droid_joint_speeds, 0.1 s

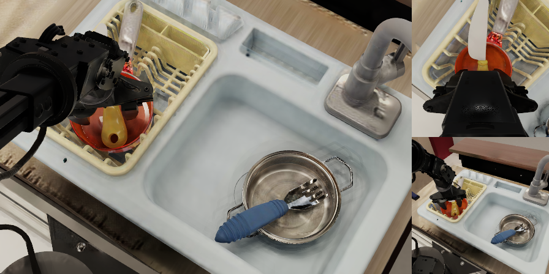R joints 19 -14 57 13 33 -29, 195 77 65, 19 17 -97, 62 -79 -1, 38. Camera 3 -154 610, 36 21 -91, 50 -86 0

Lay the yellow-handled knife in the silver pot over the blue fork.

[-0.01, 0.05, 0.10, 0.24, -0.26, -0.32, 0.33]
